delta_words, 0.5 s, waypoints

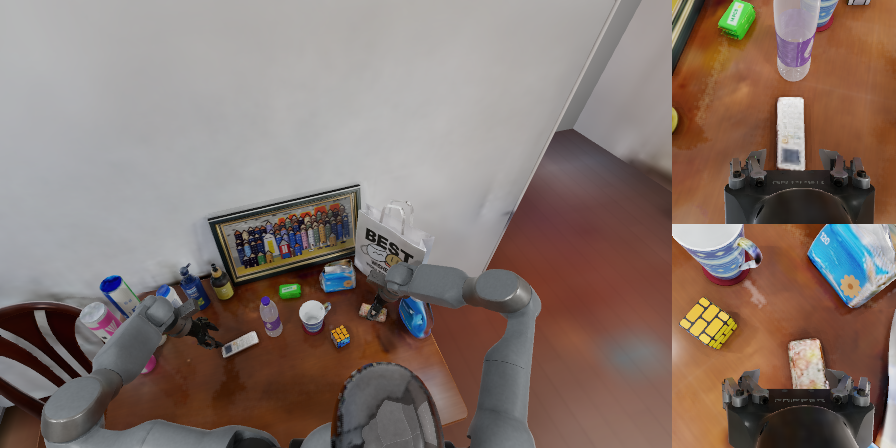R 111 1210 674, -25 95 18, 43 -5 90, 79. L -426 1174 552, 35 91 20, 49 1 -87, 65. Camera 1297, -1 73 68, 100 2 0

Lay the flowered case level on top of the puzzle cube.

R right 21 down 6 away 19 ccw 5 tipright 2 open 1 L right 0 tipaway 0 open 1
